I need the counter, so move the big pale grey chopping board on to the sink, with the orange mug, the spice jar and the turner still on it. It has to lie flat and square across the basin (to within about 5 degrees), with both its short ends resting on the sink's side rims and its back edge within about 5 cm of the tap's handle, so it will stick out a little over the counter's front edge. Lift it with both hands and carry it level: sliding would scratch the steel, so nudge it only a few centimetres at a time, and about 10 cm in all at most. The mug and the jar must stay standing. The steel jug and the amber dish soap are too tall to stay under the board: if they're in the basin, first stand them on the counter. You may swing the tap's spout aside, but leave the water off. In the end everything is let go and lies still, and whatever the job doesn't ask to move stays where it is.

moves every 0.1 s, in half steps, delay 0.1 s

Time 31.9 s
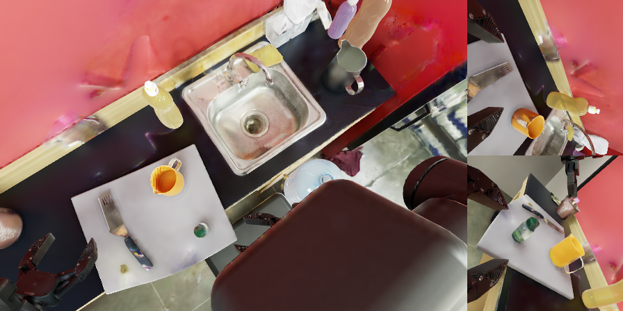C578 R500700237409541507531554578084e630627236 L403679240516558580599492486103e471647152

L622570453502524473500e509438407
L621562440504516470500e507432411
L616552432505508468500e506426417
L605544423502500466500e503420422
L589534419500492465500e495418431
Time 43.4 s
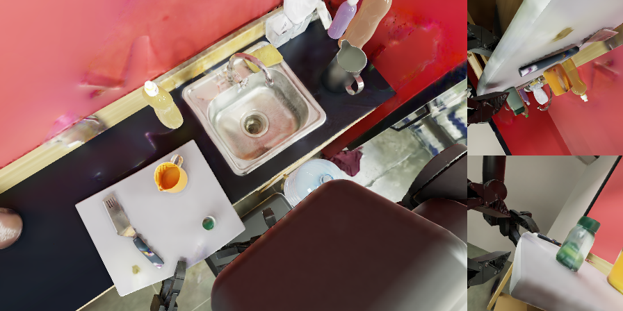C578 R484720214404500473487586549061e593651236 L457720218529500596547413485059e466640140

R489500514500508500500 L482502484500504500500
R484498518500512500500 L476502481
R482498517498514499500 L472502481499502502500
R489500510497510501500 L479502488
R489500510499510502500 L477502488
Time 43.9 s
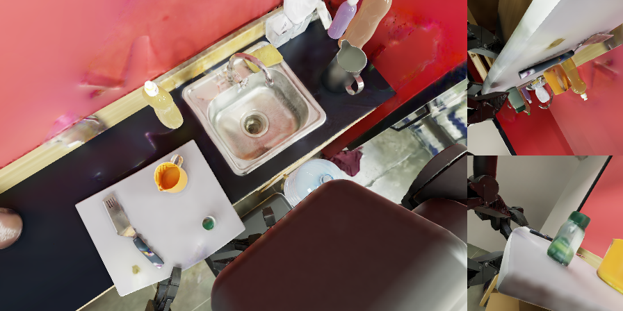C578 R481720217402500481491586550061e591652235 L453720213531500595547413484059e463640142

R488502516500512500500 L475500487
R485500517498512499500e487502499 L471500487
R487500513498510499500e489504503 L472500488
R487498506502506501500 L474500489
R488498509500508500500 L475500492
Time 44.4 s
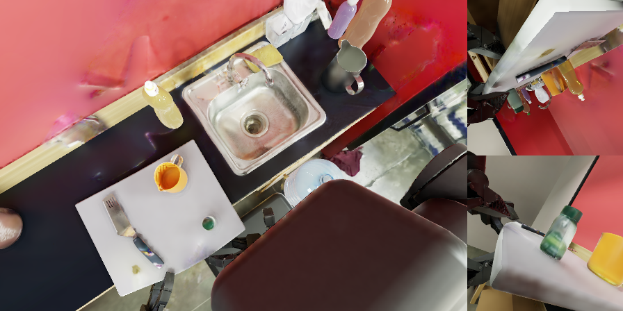C578 R478721221401500490495587550061e588652233 L448720210532500595547413484059e460641143

R488498512500508500500 L478500494
R490500513500508500500 L480500495
R492500509500508500500 L480500495
R493498508500506500500 L482500496
R495500504e493502508 L487500499
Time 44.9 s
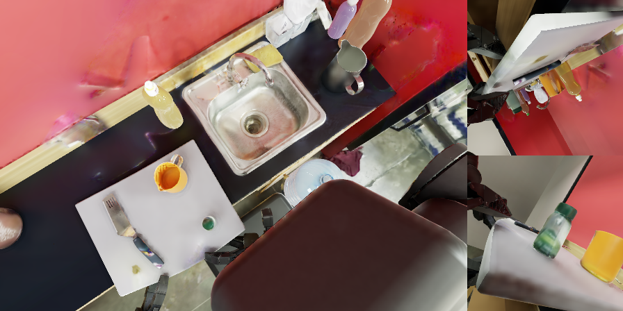C578 R476720224400500496498586551061e585652231 L444720208532500595547413484059e458641145

R497502505498504499500e490504508 L488500500500498500500
R495498501500502500500 L486500501
R492498505500504500500 L486500501
R491498506499506502500 L485498502
R491498506 L485498502
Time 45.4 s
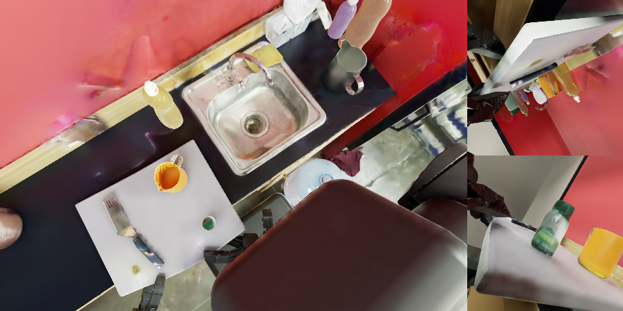C578 R475721225400501500501587550061e583652232 L442720208531500595547413484059e457642146

R493500508500506500500 L485498502
R494500510500506500500 L487500502
R493500508500506500500e486502503 L487500502
R497500505e490504508 L490500501
R492496498 L491500504
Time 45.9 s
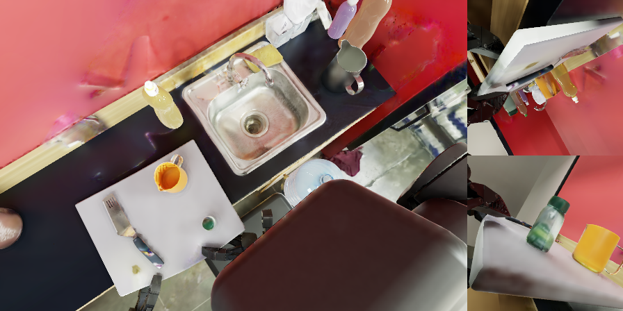C578 R474721227400501505503587550061e580653230 L439720208531500595547413484059e456642148

R493498503502502501500 L491500504
R493498508500506500500 L488500504
R494498506 L491500504
R498500503 L493500503
hold
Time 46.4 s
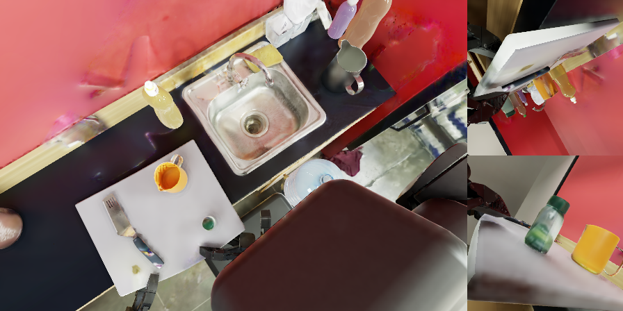C578 R472721228400501507504586550061e579653231 L437720209530500595547413484059e455643149

hold
hold
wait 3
R500500500500500500460 L500500500500498500460
R500500500500500500460 L500500500500498500460
R500500500500500500460 L502500501500500500460
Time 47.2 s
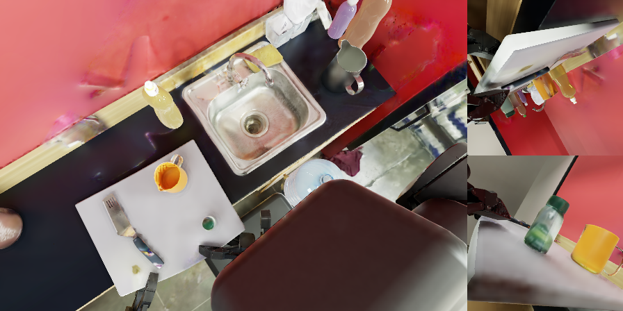C578 R472720228400500507504587550045e579653230 L437720209531499595547413484044e455643149

R499502502500500500463 L499504502499500502463
R499502502500500500463 L499502502499498502463
R500500500500500500463 L499502502499498502463
R500498500 L499500502
R500496500 L499496502
